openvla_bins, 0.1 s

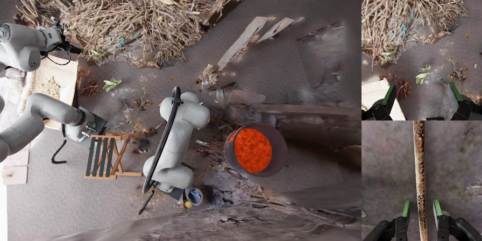R 51 -15 1449, -1 22 98, 66 -74 17, 45. L -581 -407 972, 23 -25 94, 88 47 -9, 91. Camera 1424, 0 -21 -98

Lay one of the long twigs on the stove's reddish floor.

128 128 128 128 128 127 14 128 128 128 128 128 128 255
